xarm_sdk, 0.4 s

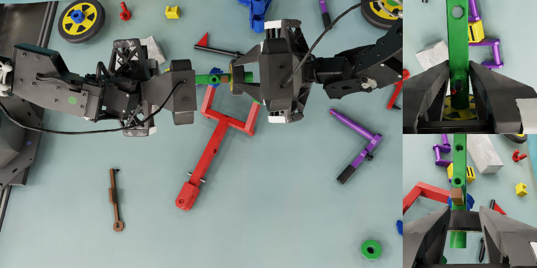R 81 -79 133, 22 89 -39, 85 2 53, 26. L 75 78 127, 57 0 -82, -82 0 -57, 15. Camera -244 -205 707, 34 29 -89, 10 -96 -27
right.set_servo_cartesian([81.0, -79.3, 132.8, 126.2, -48.9, 137.1])
right.set_gripper_position(322)
left.set_servo_cartesian([74.8, 78.3, 126.7, -145.5, 0.0, -90.2])
left.set_gripper_position(194)

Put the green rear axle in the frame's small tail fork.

right.set_servo_cartesian([76.5, -81.2, 133.1, 125.7, -48.7, 138.2])
left.set_servo_cartesian([75.3, 80.7, 126.5, -145.7, 0.2, -89.6])
left.set_gripper_position(0)
